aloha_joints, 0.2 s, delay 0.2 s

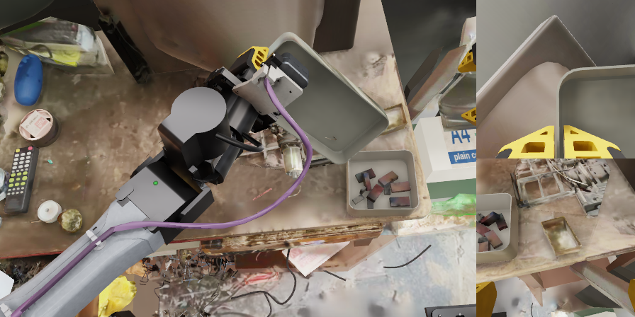R joints -21 123 101 -81 -51 -106, 393 -325 145, 15 78 -61, 98 -19 -1, 93. L joints -46 79 68 5 -18 39, 352 22 379, 88 -46 -10, -41 -64 -65, 2. Camera -13 6 869, 40 11 -91, -5 -99 -15
[-0.797, 1.383, 1.191, 0.081, -0.313, 0.677, 0.02, -0.370, 2.145, 1.755, -1.414, -0.897, -1.855, 0.99]

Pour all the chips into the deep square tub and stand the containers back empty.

[-0.370, 1.287, 1.300, -0.368, 0.068, 0.347, 0.00, -0.370, 2.145, 1.755, -1.414, -0.897, -1.855, 1.00]
